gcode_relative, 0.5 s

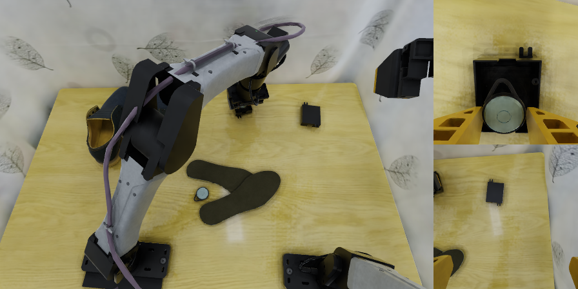R 282 -274 305, 47 -1 -88, -1 -100 0, 94. L 429 -28 35, 21 9 -97, 29 -96 -3, 33. Camera 54 1 562, 41 6 -91, 7 -100 -4

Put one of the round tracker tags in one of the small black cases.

T2 G91 G1 X0.8 Y-7.2 Z10.1 A-0.9 B-1.5 C-0.5 S74.6
